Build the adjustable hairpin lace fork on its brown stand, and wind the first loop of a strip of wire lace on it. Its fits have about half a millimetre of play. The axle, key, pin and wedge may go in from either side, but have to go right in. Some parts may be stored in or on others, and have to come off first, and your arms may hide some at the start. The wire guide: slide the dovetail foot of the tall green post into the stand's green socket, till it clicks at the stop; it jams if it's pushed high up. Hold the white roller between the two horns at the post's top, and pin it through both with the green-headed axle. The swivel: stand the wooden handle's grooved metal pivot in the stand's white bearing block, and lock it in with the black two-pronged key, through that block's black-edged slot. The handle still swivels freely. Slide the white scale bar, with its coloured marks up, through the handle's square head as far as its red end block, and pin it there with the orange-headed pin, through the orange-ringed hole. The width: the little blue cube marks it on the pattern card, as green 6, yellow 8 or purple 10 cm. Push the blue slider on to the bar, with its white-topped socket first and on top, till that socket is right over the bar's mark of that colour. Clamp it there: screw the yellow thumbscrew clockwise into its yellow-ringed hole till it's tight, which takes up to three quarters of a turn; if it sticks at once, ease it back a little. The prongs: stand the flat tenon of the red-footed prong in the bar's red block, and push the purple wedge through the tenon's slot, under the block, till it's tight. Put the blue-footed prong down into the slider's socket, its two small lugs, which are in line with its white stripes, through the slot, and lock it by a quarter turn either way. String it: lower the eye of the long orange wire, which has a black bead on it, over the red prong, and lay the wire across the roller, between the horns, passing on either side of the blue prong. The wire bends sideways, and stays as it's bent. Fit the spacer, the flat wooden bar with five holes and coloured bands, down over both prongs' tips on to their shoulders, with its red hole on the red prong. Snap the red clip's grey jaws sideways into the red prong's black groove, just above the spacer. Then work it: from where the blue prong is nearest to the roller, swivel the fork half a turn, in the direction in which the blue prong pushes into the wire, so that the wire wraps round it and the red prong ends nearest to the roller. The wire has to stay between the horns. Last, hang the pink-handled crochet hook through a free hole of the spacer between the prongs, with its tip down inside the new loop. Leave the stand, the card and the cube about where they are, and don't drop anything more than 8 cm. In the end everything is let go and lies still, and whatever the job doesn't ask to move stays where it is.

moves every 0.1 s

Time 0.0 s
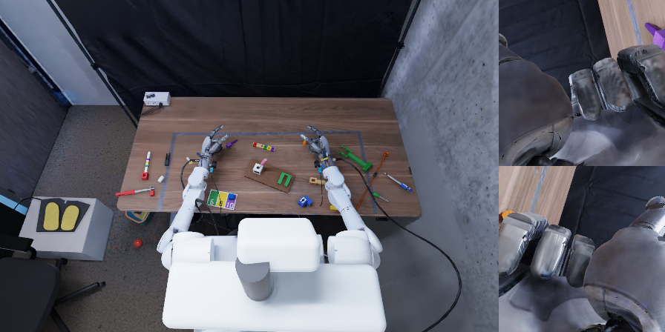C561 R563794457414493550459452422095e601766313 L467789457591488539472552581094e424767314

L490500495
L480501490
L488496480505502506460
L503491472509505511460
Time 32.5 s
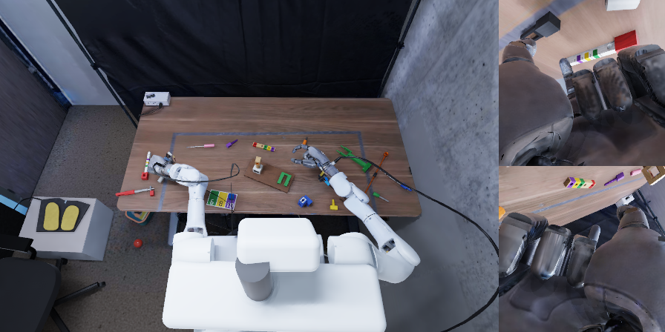C561 R548792425417552519476497403033e623752297 L384815434495592538400497494037e443772315

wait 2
L499510502500500500495
L499518504500500500495
L501520504
L502516504
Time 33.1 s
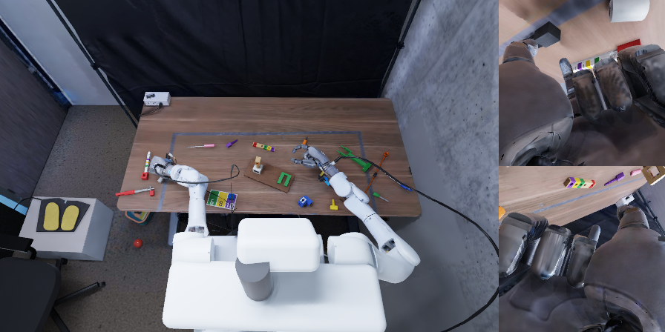C561 R548792425417552519476497403033e623752297 L384820435495592538400497494035e445771317

L501512503
L501511502
L501509502e508499505
L501505502e508499504
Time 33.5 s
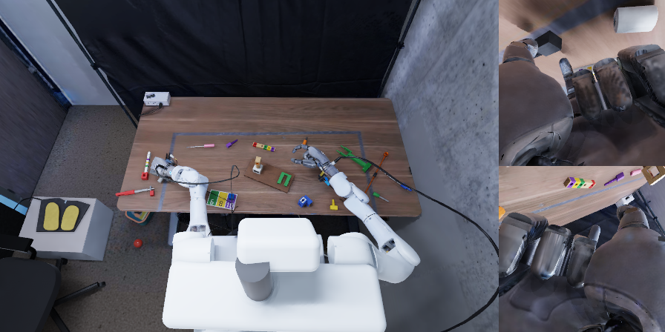C561 R548792425417552519476497403033e623752297 L384824436495592538400497494035e447771318

L502506501
L502507501
L501508501
L500507502
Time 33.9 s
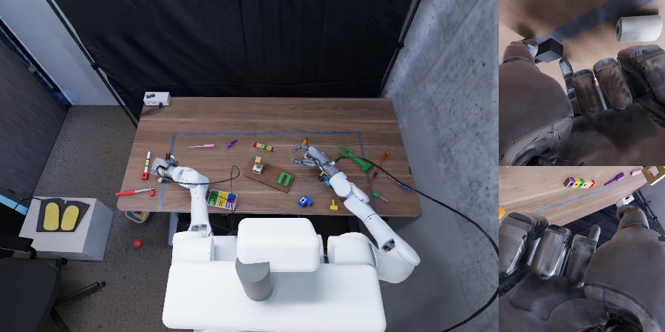C561 R548792425417552519476497403033e623752297 L384827437495592538400497494035e448771319

L500504501500500500466
L500501501500499500466
L501500501500500500486
L501500500500500500486
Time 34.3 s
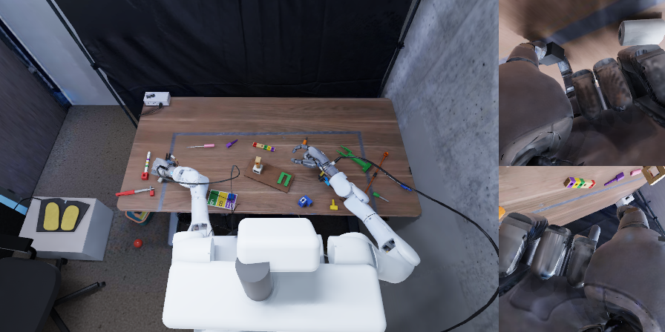C561 R548792425417552519476497403033e623752297 L384827437495592538400497494017e448771319

L500500500500500500486
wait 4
L503488500500501500490
L505476500500502500490
L516473501501507500490
L526479500501511501490
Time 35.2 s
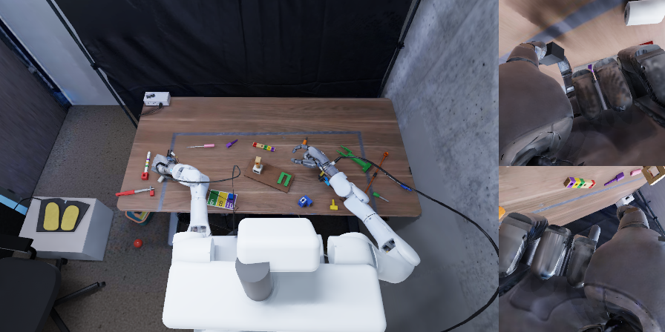C561 R548792425417552519476497403033e623752297 L389819438498592539400498500017e446772316

L524489497499510501490
L525494496499510501490
L529493497500511501490
L528496497500510500490
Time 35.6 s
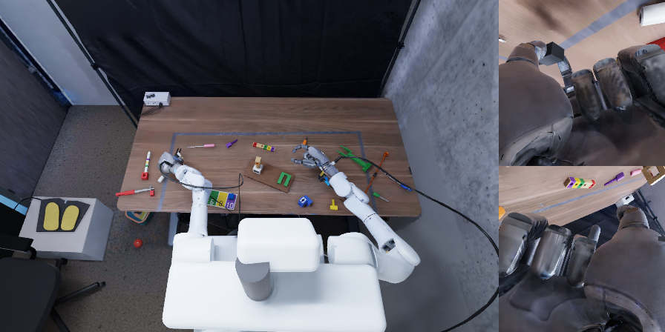C561 R548792425417552519476497403033e623752297 L400816438504592539401498515017e444773309

L529498497499511500490
L532498498499512501490
L528498498500510501490
L529500498500510501490
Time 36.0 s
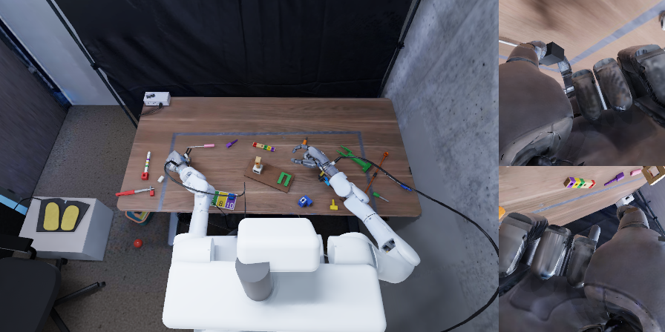C561 R548792425417552519476497403033e623752297 L412814437509592538404498529017e442774303

L533500498500512500490
L530500498500510500490
L528501497499510500490
L533501498499512500490
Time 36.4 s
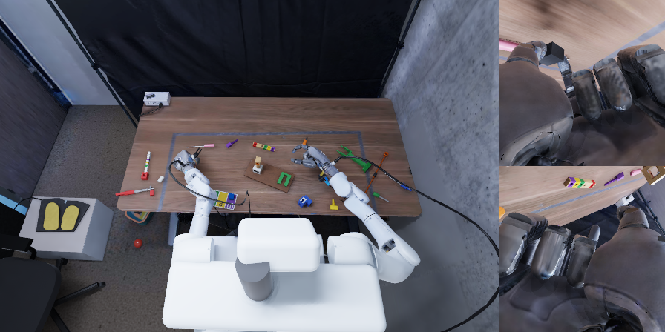C561 R548792425417552519476497403033e623752297 L425814437515592536410498543017e440774299

L529500499500510501490
L529502498500510501490
L533503498500512500490
L529502498500510500490
